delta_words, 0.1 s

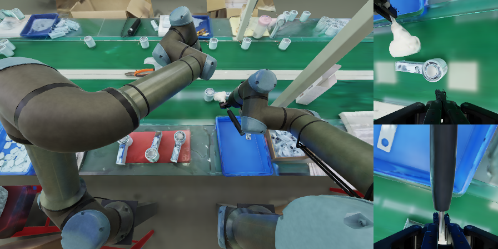R 204 642 410, -11 94 31, -95 0 -32, 9. L 81 590 565, 33 94 5, -94 33 5, 1. Camera 760, 0 90 43, 100 0 0

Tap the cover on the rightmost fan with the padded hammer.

R right 0 close 9 L right 57 down 59 near 8 tipnear 3 close 1
